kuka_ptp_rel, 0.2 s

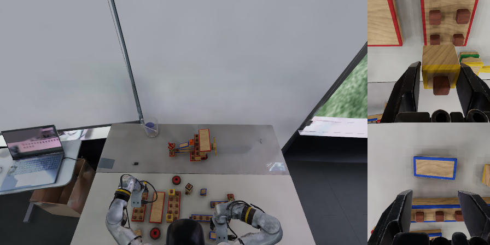R joints -93 -88 98 -39 -1 -33 69, 140 -152 88, -13 1 -99, 8 100 0, 45. L joints -84 62 -72 32 67 -74 -20, 337 223 77, 25 -3 -97, 9 100 -1, 31. Camera -67 -1 1086, 65 -1 -76, -3 -100 -2

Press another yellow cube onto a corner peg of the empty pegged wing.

R: GRIP(45.7)
L: PTP_REL {A1 2.99, A2 -1.47, A3 -0.82, A4 2.62, A5 6.63, A6 3.64, A7 6.98}
L: GRIP(0.0)
